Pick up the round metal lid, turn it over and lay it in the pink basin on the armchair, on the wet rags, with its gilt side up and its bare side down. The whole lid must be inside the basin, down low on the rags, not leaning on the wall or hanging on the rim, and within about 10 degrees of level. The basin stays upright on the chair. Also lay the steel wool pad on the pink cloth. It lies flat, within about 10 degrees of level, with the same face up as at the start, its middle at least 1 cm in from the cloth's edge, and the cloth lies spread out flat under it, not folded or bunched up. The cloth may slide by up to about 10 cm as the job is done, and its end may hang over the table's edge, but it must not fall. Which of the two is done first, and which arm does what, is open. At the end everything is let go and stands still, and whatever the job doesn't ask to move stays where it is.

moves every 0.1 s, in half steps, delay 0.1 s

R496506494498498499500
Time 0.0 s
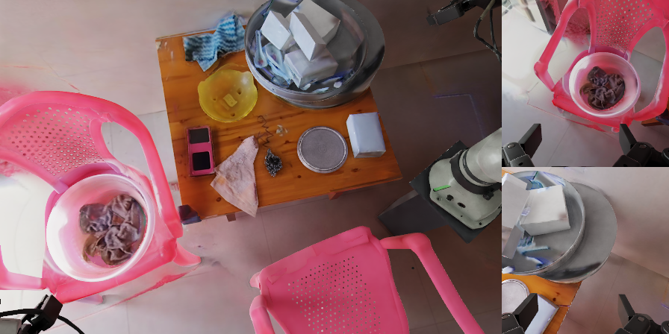C572 R611674400472589537579499561088e690627273 L401672235470587540577498564088e509628129

R492514488497498497500
R480530475491494494500
R470540466490494492500
R459556453486490488491
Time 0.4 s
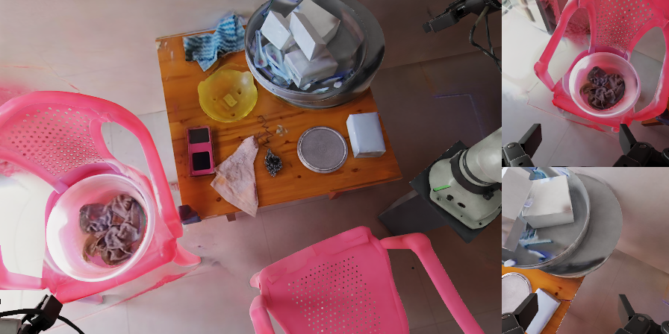C572 R609679396474591533578499563088e690626274 L401672235470587540577498564088e509628129

R452566444483488484491
R445578433479486483487
R442582431480484481494
R439586426480484479489
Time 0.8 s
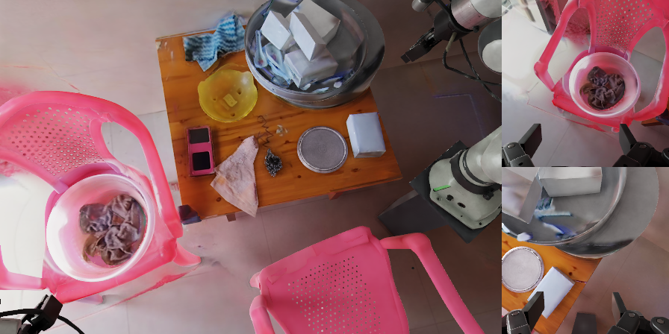C572 R599694384483597518571499571075e688620282 L401672235470587540577498564088e509628129

R439584428482484480494
R436584433485480483488
R436582435487478484494
R434584439492472488489
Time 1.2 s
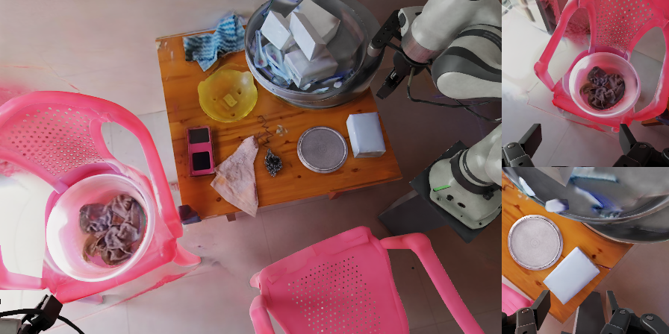C572 R587712368496600505559499581063e680609296 L401672235470587540577498564088e509628129

R432582440494466493494
R432582444500460500490
R431582446500454504495
R433578453501454507491
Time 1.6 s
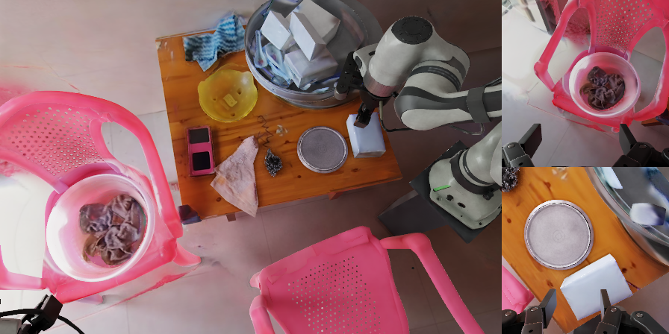C572 R574729356500600502534498594050e665602310 L401672235470587540577498564088e509628129

R441572459501458509500
R450554469501466507493
R460544471500474506500
R473528482498482504500
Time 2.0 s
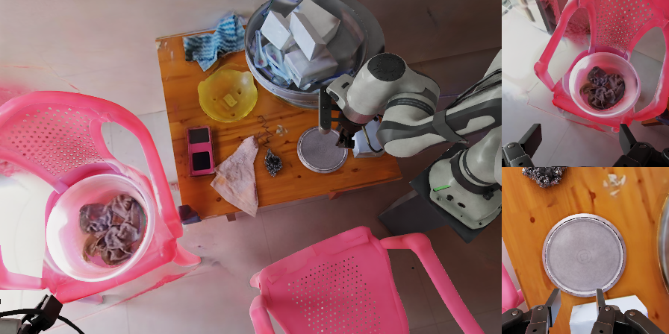C572 R563743347494600502506498600042e649600319 L401672235470587540577498564088e509628129

R482520491499488502500
R493506497
R494500498
hold
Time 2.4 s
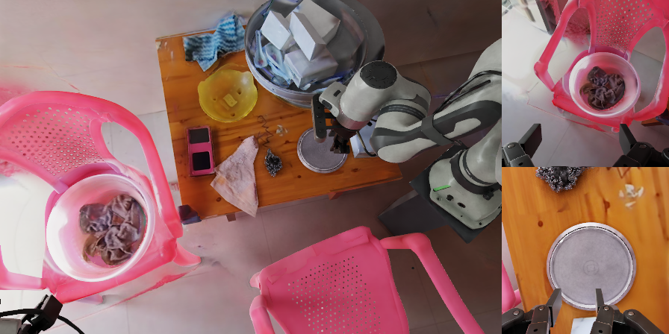C572 R560746345493600501498499600041e643601321 L401672235470587540577498564088e509628129

hold
R484510502501498498493
R468520504501494498493
R441538508500490496484
R426550513500486494489
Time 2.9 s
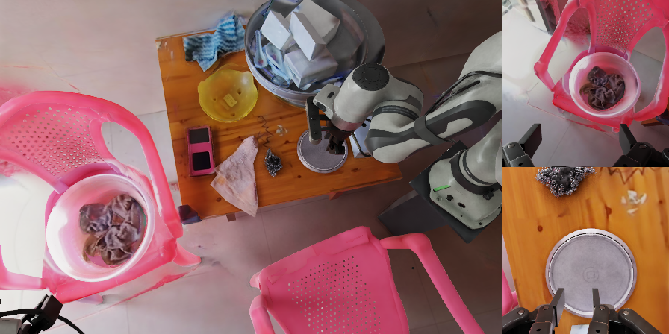C572 R555749346494600501495499600033e638602324 L401672235470587540577498564088e509628129

R423554514501486492482
R430554513501488492491
R459548509500492494492
R481546505
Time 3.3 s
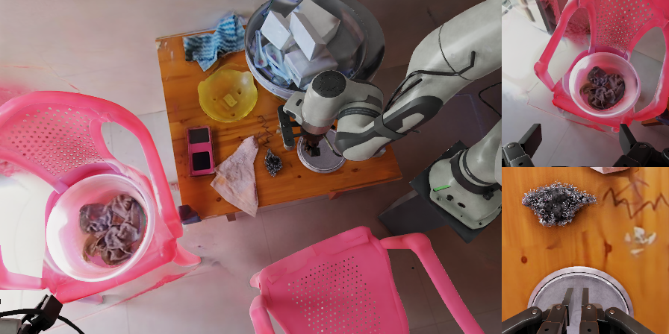C572 R541760348499600501485499599013e619609334 L401672235470587540577498564088e509628129

R497536501
R497526501
R497514501 L506504507497502501500
R496512498 L514510512497504503500
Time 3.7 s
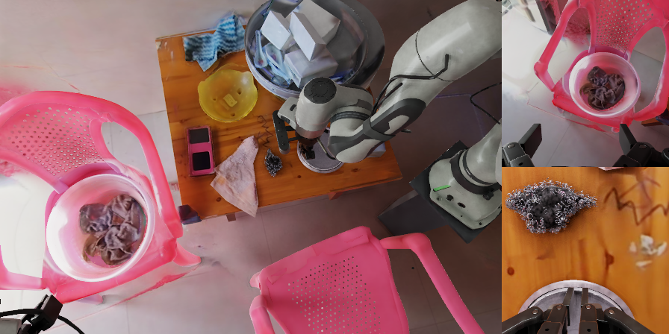C572 R540766348500600501485499599012e613612336 L401672235470587539577498564088e509628129

R495512485 L532524528491508505500
R492512471 L541532538486510507500
R490512451 L559542556481514510500
R490512440 L567550568478518513500
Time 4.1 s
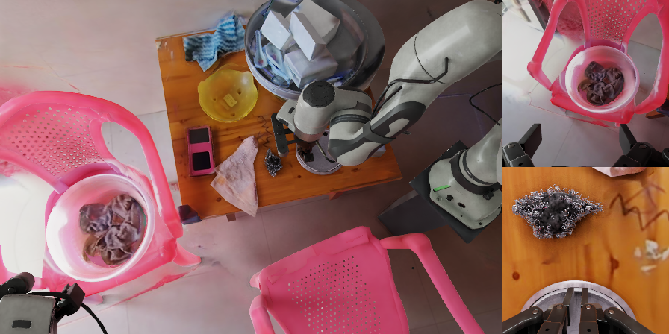C572 R539766345500600501485498599012e612612336 L409677241469588535582506558088e509628129

R500500500 L500500500500500500500
R500500500 L500500500500500500500
R504500517 L499498491497508501500
R500500496 L533520526493504501500
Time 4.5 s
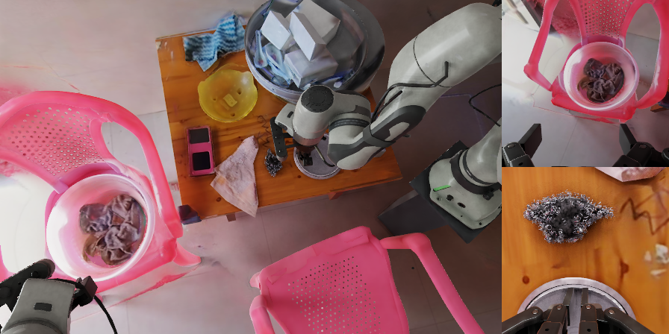C572 R538766343500600501485499599012e612613335 L412680244468589532584511553088e507626130

R497500490 L496502505
L490496494
hold
hold
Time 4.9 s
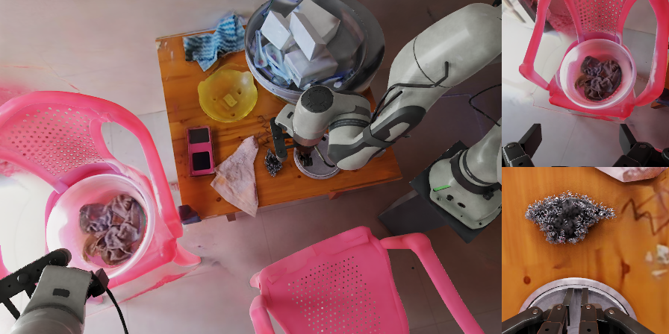C572 R538766343500600501485499599012e612613335 L414681246468590531585512552088e506625130

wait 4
R501502498
R501504498
R499504491
R498506484
R496506473
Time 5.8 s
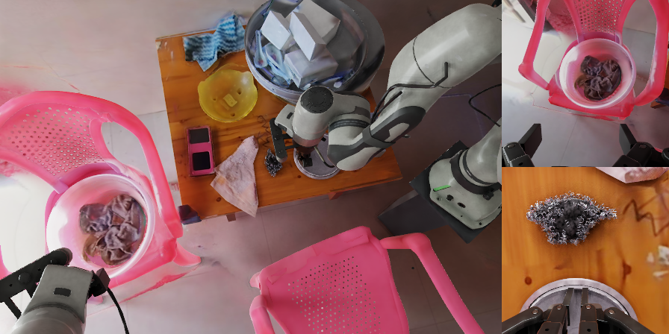C572 R538766342500600501485499599012e612613334 L414681246468590531585512552088e506625130

R498506469
R498506469 L506506507
R498506469 L509512515498498499500
R500500500 L500500500500500500500
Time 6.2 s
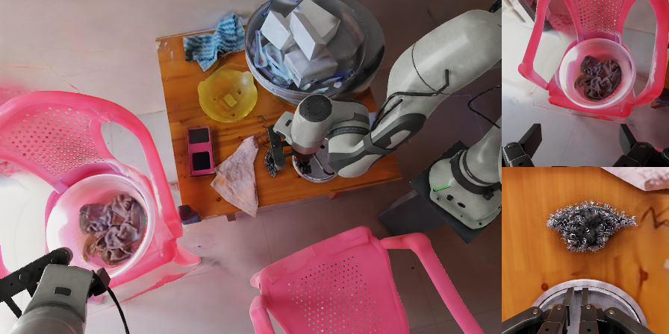C572 R537766337500600501485499599012e611613333 L415682247468590530584512552088e506625130

R500500500 L500500500
R503500510 L500498496
L508506501
hold
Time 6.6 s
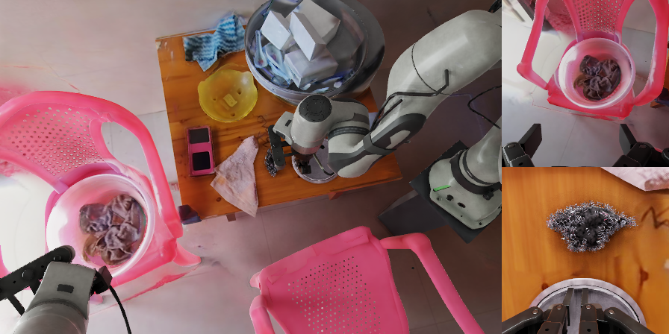C572 R537766337500600501485499599012e611613333 L415682247468590530585512552088e506624130

hold
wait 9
R500492500
R500484500
R520480510500510500500
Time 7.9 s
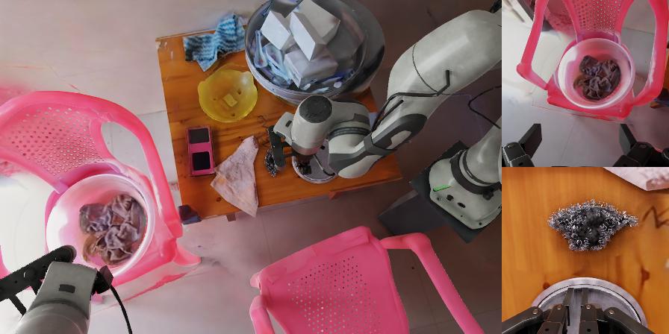C572 R537766337500600501485499599012e612612333 L415682247468590530585512552088e506625130

R538484518500518500500
R559492526500524500500
R562496527499530502500
R552502521499524502500
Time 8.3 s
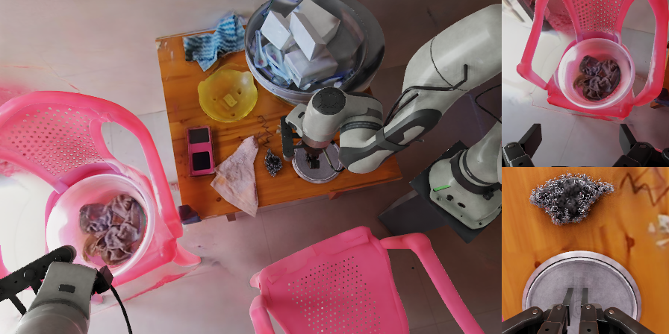C572 R546763341501600501500499600012e618609332 L415682247468590530585512552088e506625130

R538506518499518502500
R515514506500510500500
R501518503
R494516500
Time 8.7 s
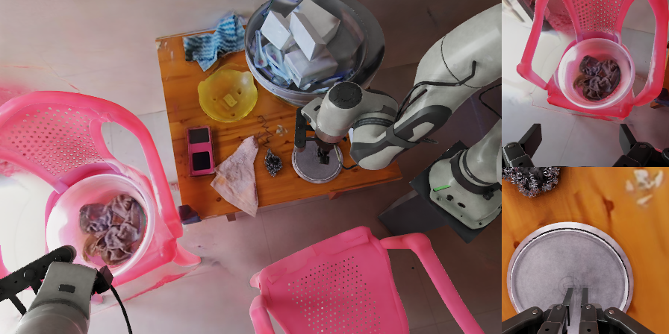C572 R553765344501600501511499599012e621608332 L415682247468590530585512552088e506625130

R494512500
R496506500
R496506500
R496504500
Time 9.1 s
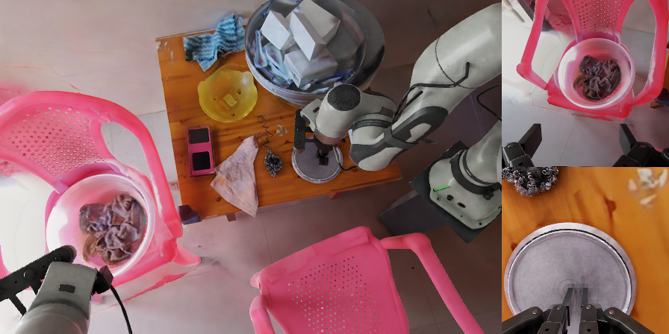C572 R553766344500600501511499599012e619608332 L415682247468590530585512552088e506625130

R496504500
R496504500
R496504500
R498504499
R498504499
R498504499
R498504499
R498504499
R498504499
R498504499
R497504497
R497504492
R496504483
R496504479
R498504478
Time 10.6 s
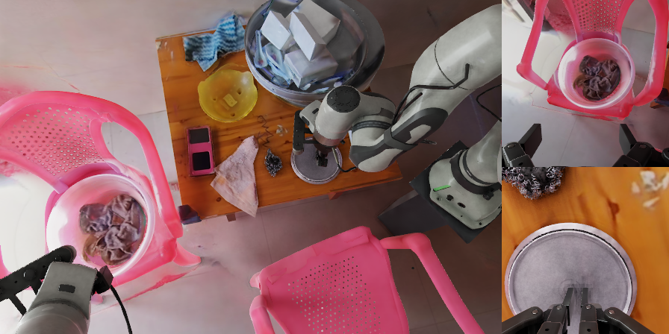C572 R552766342500600501511499599012e619608332 L415682247468590530585512552088e506625130

R498504478
R498504478
R499506476
R499504476
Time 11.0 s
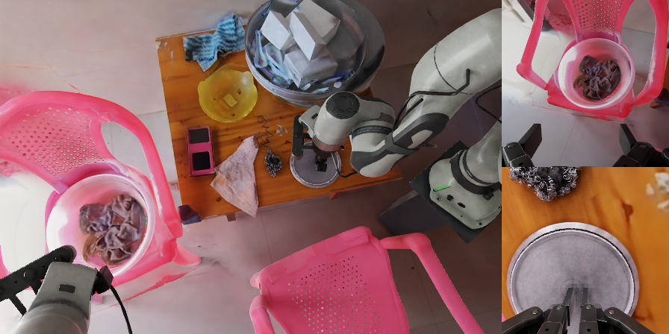C572 R551766339500600502511498599012e618608331 L415682247468590530585512552088e506625130

R499504476
R500504474 L503504508498498499495
R501504477 L507510516496496500495
R500504478 L515522538489494500495
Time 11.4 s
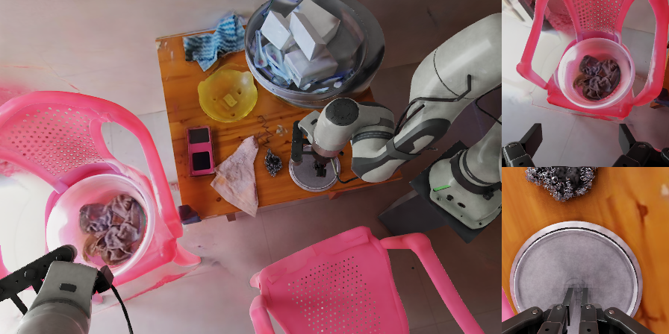C572 R551766335500600502511499599012e618609330 L416683248468590530584512553085e505623132

R500504478 L521528556487494499500
R499504476 L530538581484490498500
R499504476 L534546591482488497500
R499504476 L547554597482492497500
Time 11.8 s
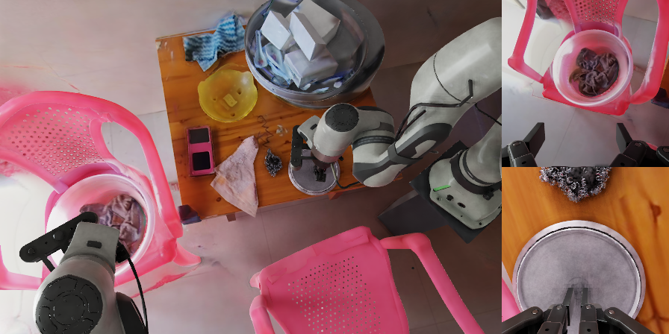C572 R550766331500600502511499599012e618609329 L422690260468593519581517556082e501615142

R500500500 L500500500500500500500
R500500500 L500500500500500500500
R502500512 L503500493
L524524536494500498500
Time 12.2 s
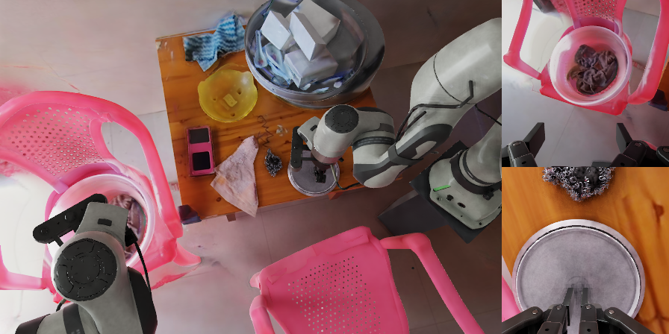C572 R550766331500600501511499599012e618609329 L425693265468594514580518557082e499611150

L488502513
L488492493
L503500497
hold
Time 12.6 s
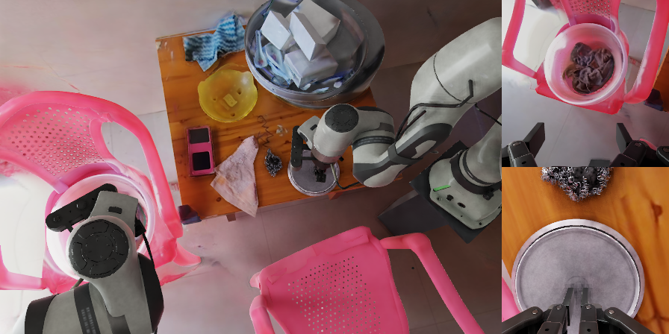C572 R550766331500600501511499599012e618609329 L426695267469594513580519557082e497609153

L496500500
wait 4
R500496500
R500492500
R497478501503512510500
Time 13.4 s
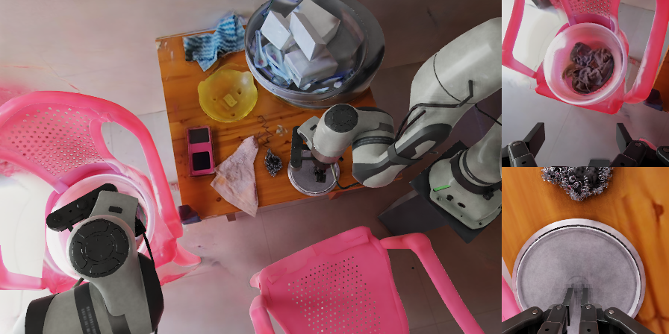C572 R550766331501600501511499599012e619608328 L426695268469594513580519557082e497608153

R497464503503524519500
R494468515505536524506
R488482530508546523506
R479496535508540518507
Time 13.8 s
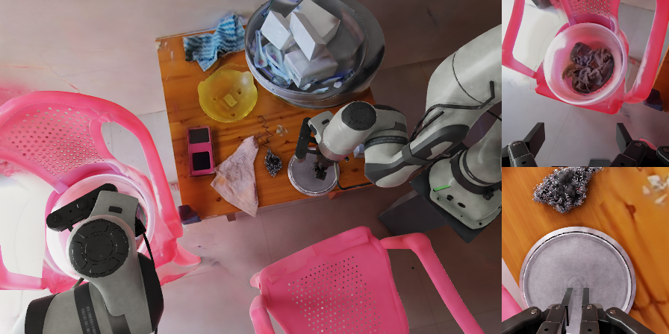C572 R549761333489599505532499595016e624606326 L426695268469594513580519557082e497608153

R484500528506530513500
R484500524506526511506
R484498524507524509500
R484500524507524509507
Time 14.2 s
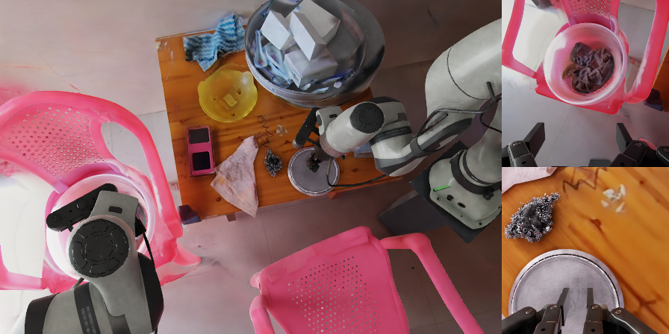C572 R546761339482598513553499585024e622607326 L426695268469594513580519557082e497608153

R484500524507526509500
R484500524507526509507 L509506506498502504500
R483500521507526509500 L515512510498504506500
R479500537511536511510 L535526521493508512495
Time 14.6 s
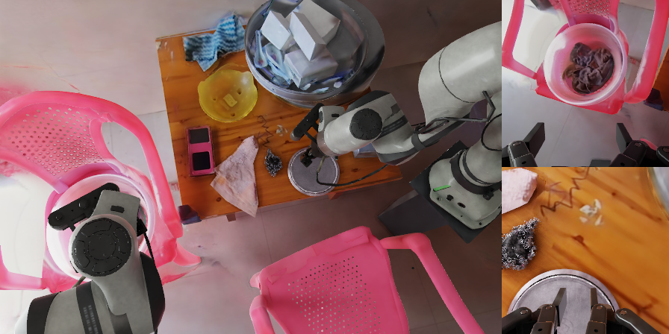C572 R542761344480596522569498572031e618608322 L427695268468594513581520556082e497608154

R475500546516548513508 L545536527491510518495
R474510537515542510509 L569548539486516524495
R479520524512530507500 L580554541482520527500
R494530515505516504500 L596558541482524527500
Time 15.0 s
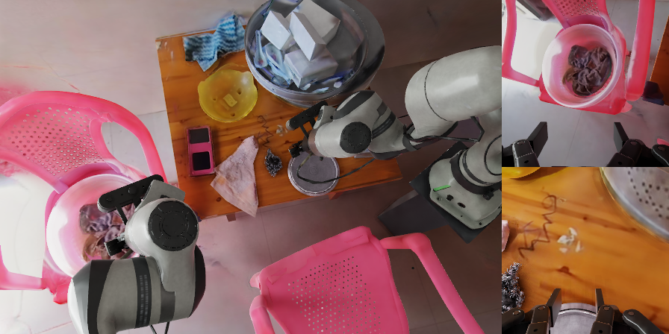C572 R538762352481591537587498549043e612612313 L439704274456590509582536544076e498608159

R498530506 L602560537485528526500
R504522491497500501500e483512500 L608558526490532524500
R506512491496500498500e494500515 L613556520493536523500
R507500483491500496500 L614554516495538522495
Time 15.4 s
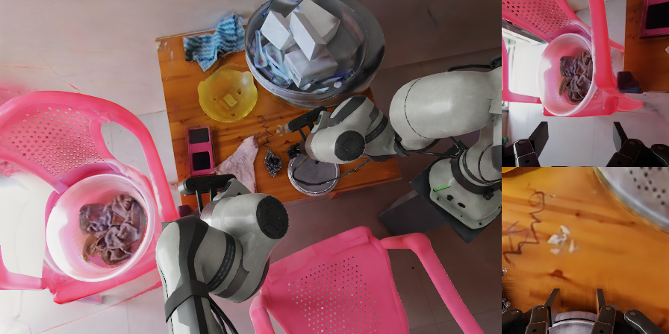C572 R538768352482590539589498545044e606617308 L462716281443581513582554519075e499607167

R513500477489500495500 L617554515498540521495
R519500469486500492500 L616554517501540520494
R518500466486500492500 L615556514500540522500
R519498464484500491500 L616556517502538522500
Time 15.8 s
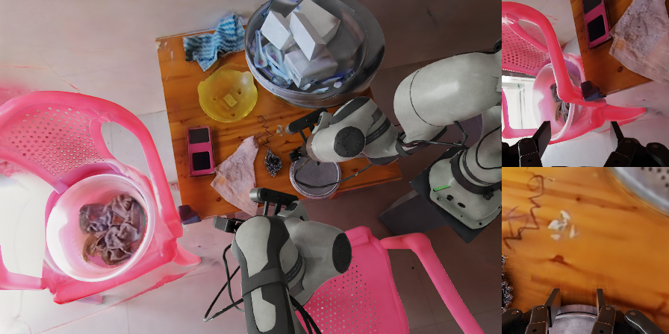C572 R540768348486594532589498545044e608614315 L488727284439573530575566493069e506610170

R520500461485500494500 L615554519504538521500
R519500464487500495500 L616554517504540521500
R516498470489500495500 L618556513504540523500
R509480484493500497500 L616556517506538522495
